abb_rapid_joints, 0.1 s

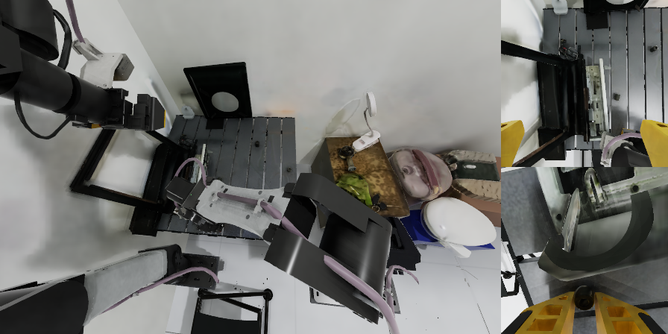R joints 68 119 80 -43 -1 -12, 146 153 15, 2 14 -99, 99 -17 0, 15. L joints 13 78 99 -84 6 12, 276 282 318, 46 1 -89, 1 -100 -1, 94. Camera 43 -2 580, 46 10 -88, 10 -99 -7
T_ROB_R: MoveAbsJ [68.0,119.1,80.2,-43.2,-1.3,-11.7], vmax, fine, tool0;
T_ROB_R: g_MoveTo 14.7;
T_ROB_L: MoveAbsJ [13.0,77.7,98.8,-84.4,5.5,11.7], vmax, fine, tool0;
T_ROB_L: g_MoveTo 94.0;

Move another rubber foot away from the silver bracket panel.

T_ROB_R: MoveAbsJ [67.9,118.7,80.6,-43.4,-1.5,-11.6], vmax, fine, tool0;
T_ROB_R: g_MoveTo 7.1;
